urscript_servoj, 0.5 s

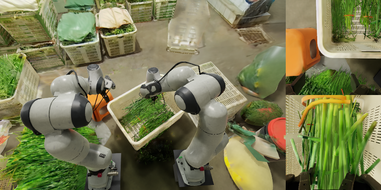R joints 31 18 -4 -130 5 147 73, 487 -67 81, -1 0 -100, -77 -64 1, 54. L joints -16 -4 15 -145 3 142 53, 462 297 162, 1 1 -100, -83 -55 -1, 87. Camera -186 37 1144, 56 -3 -83, -6 -100 0
servoj([0.5385, 0.3157, -0.0784, -2.2617, 0.0786, 2.5664, 1.2733]) # right
rq_move(98) # right
servoj([-0.2706, -0.0652, 0.2570, -2.5289, 0.0587, 2.4733, 0.9194]) # left
rq_move(1) # left

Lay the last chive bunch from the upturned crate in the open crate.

servoj([0.5406, 0.5049, -0.0450, -2.2276, 0.0827, 2.7213, 1.3743]) # right
rq_move(216) # right
servoj([-0.2245, -0.1400, 0.3144, -2.5726, 0.0752, 2.4387, 1.0239]) # left
rq_move(0) # left
